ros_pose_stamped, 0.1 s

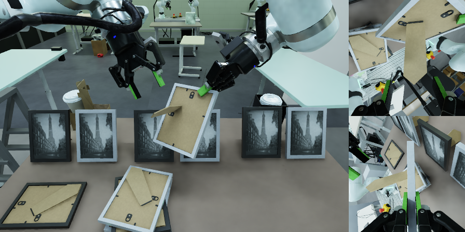R 460 -41 307, -10 74 -67, 57 -50 -65, 14. L 404 110 339, -39 -44 -81, -9 -86 51, 72. Camera -68 47 565, 84 0 -54, 0 -100 0
right_pose: {position: {x: 0.4598, y: -0.0410, z: 0.3068}, orientation: {x: -0.864, y: -0.295, z: -0.079, w: 0.401}}
right_gripper: {position: 0.0143}
left_pose: {position: {x: 0.4036, y: 0.1101, z: 0.3389}, orientation: {x: 0.946, y: -0.093, z: -0.179, w: 0.252}}
left_gripper: {position: 0.0721}

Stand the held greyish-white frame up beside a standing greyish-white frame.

right_pose: {position: {x: 0.4513, y: -0.0895, z: 0.2996}, orientation: {x: -0.926, y: -0.189, z: 0.010, w: 0.325}}
right_gripper: {position: 0.0000}
left_pose: {position: {x: 0.4036, y: 0.1132, z: 0.3394}, orientation: {x: 0.947, y: -0.091, z: -0.181, w: 0.248}}
left_gripper: {position: 0.0716}
